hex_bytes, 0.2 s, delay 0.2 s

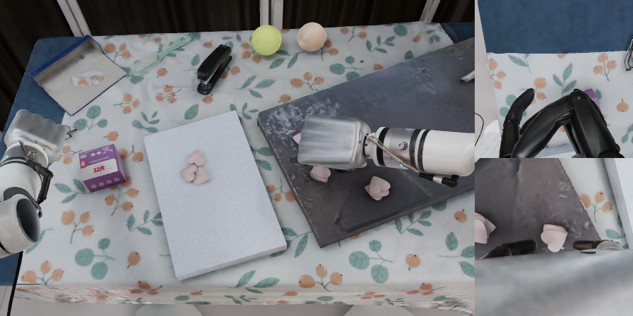R 99 678 377, -2 100 5, -97 -3 22, 45, tips -14 92 126, -24 130 141, -27 82 85, -45 82 84, -55 84 61. L -387 635 366, -12 99 -13, 6 13 99, 54, tips 32 86 125, 48 131 135, 39 81 78, 58 80 75, 65 81 52. Camera 740, -6 86 51, 100 7 0

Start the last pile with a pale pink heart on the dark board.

80495980A7F57D37BA7778008008008008008008008008008008008008008008008008008008008008006A7800800800800800800800800800800800800800800800
